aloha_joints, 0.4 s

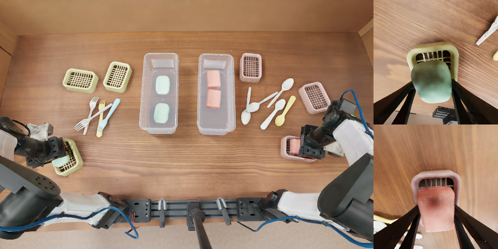R joints -32 91 50 -47 5 72, 206 -402 47, -3 -9 -100, -97 26 1, 57. L joints 49 102 63 -52 0 30, 187 479 52, -1 -2 -100, 37 -93 1, 62. Camera 63 26 786, 30 -1 -95, -1 -100 0
[0.864, 1.773, 1.100, -0.916, -0.003, 0.515, 0.66, -0.557, 1.586, 0.877, -0.829, 0.093, 1.262, 0.61]

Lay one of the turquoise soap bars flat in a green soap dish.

[0.865, 1.774, 1.100, -0.916, -0.003, 0.516, 0.45, -0.561, 1.597, 0.879, -0.828, 0.095, 1.270, 0.45]
